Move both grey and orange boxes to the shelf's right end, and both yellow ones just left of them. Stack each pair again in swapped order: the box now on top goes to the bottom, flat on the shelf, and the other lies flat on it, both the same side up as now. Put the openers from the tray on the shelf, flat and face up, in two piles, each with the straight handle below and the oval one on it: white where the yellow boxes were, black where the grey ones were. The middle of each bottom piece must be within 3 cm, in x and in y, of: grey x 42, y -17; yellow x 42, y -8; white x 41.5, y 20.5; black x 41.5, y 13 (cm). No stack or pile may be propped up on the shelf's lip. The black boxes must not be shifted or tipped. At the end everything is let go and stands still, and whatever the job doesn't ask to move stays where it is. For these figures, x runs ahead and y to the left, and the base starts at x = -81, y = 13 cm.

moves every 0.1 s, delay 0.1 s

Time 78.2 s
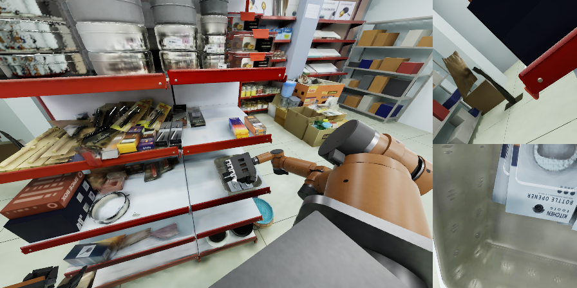C534 R526676412491590542596519480052e619623364 L322692292430538560568510573151e358638204 E471534

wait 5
R500497500
R500493500
R500491500
R500491500
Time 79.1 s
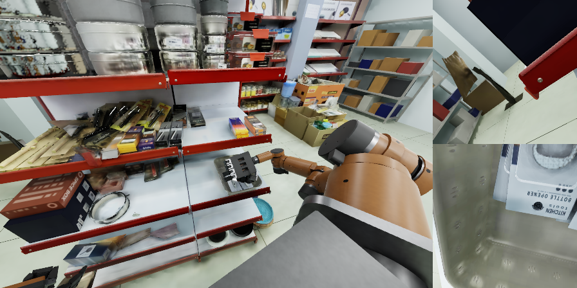C534 R526674412491590542596519480051e619623364 L322692292430538560568510573151e358638204 E471534

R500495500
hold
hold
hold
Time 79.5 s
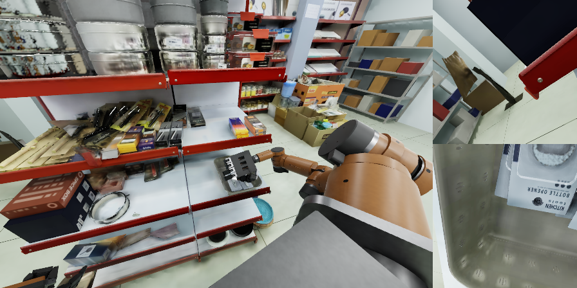C534 R525672412491590542596519480051e620622364 L322692292430538560568510573151e358638204 E471534

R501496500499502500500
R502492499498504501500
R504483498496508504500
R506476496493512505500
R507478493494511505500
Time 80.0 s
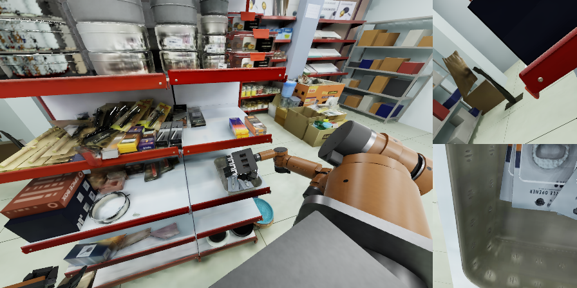C534 R527666411491592538593521470051e624623359 L322692292430538560568510573151e358638204 E471534

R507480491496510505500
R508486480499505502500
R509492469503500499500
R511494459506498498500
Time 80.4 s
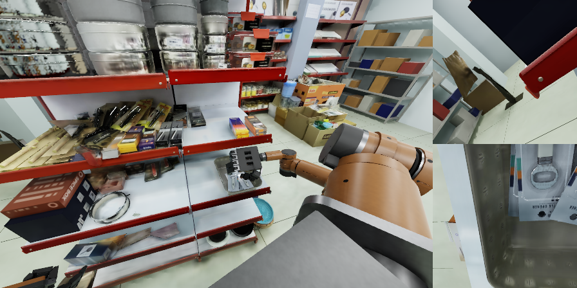C534 R529659406491593535588524459051e631625350 L322692292430538560568510573151e358638204 E471534

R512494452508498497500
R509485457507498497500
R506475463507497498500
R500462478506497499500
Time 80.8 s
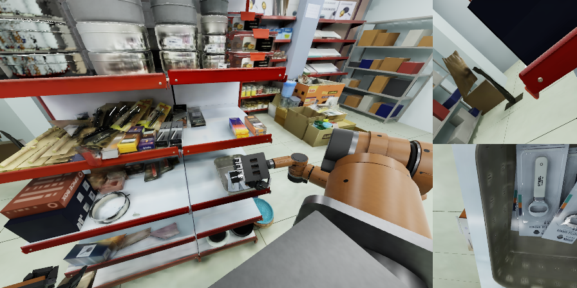C534 R534653387493589546590525465051e643622336 L322692292430538560568510573151e358638204 E472534

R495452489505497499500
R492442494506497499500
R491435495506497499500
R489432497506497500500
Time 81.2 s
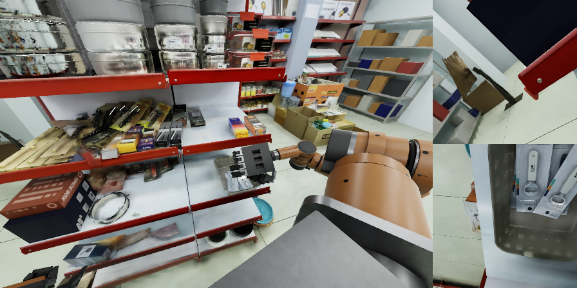C534 R531630381493586551592526470051e649613344 L322692292430538560568510573151e358638204 E471534

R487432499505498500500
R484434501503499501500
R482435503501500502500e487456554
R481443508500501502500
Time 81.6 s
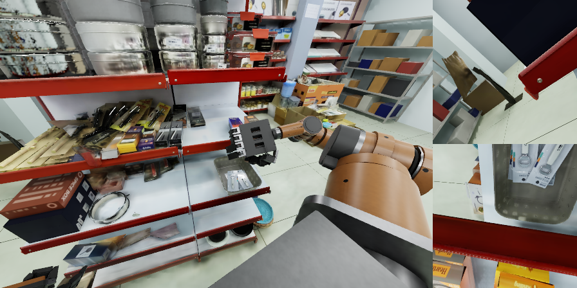C534 R525602380491584553592527472051e648597367 L322692292430538560568510573151e358638204 E471534

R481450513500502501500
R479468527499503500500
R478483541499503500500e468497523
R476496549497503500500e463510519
